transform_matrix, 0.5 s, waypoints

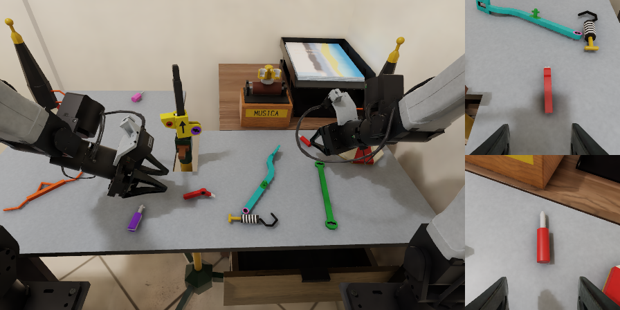R 380 -252 44, 68 35 -65, 45 -89 -1, 49. L 231 119 49, 10 -86 -49, -99 -9 -4, 43. Camera -166 -14 465, 75 -2 -66, -1 -100 3
right matrix: 0.580 0.452 0.677 0.380 0.289 -0.892 0.348 -0.252 0.761 -0.006 -0.648 0.044; gripper: 0.049
left matrix: 0.009 -0.995 0.103 0.231 -0.496 -0.094 -0.863 0.119 0.868 -0.044 -0.494 0.049; gripper: 0.043

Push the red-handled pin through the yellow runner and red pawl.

right matrix: 0.582 0.452 0.676 0.380 0.288 -0.892 0.348 -0.252 0.760 -0.008 -0.650 0.044
left matrix: 0.054 -0.996 0.078 0.223 -0.510 -0.094 -0.855 0.121 0.858 0.006 -0.513 0.036; gripper: 0.044
